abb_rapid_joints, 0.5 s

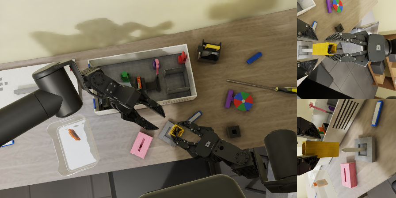R joints 98 -103 -50 -157 110 -18 42, 219 -62 165, 47 54 -70, -75 67 2, 34. L joints 104 131 81 -109 38 -1 -60, 263 -4 200, -52 -64 -57, -77 63 -1, 37. Camera 202 34 990, 16 -3 -99, -16 -99 0
T_ROB_R: MoveAbsJ [97.6,-102.7,-50.4,-157.2,110.3,-18.2,41.7], vmax, fine, tool0;
T_ROB_R: g_MoveTo 34.3;
T_ROB_L: MoveAbsJ [103.7,131.3,80.6,-108.8,37.8,-1.0,-60.4], vmax, fine, tool0;
T_ROB_L: g_MoveTo 37.4;

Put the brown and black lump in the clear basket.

T_ROB_R: MoveAbsJ [94.6,-105.0,-46.2,-157.1,111.7,-17.5,42.9], vmax, fine, tool0;
T_ROB_R: g_MoveTo 0.0;
T_ROB_L: MoveAbsJ [103.5,132.7,80.5,-107.4,37.5,-1.7,-62.1], vmax, fine, tool0;
T_ROB_L: g_MoveTo 36.3;
